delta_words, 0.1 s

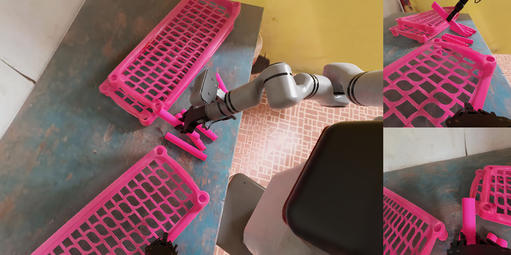R -39 611 227, -68 73 0, 21 21 96, 22. L -80 688 -103, 14 70 70, 98 0 -20, 0. Camera 743, 0 94 33, 100 0 0

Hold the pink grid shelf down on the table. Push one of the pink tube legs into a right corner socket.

R left 13 up 14 near 16 tipaway 1 ccw 3 tipleft 8 close 22 L down 4 near 2 tipnear 1
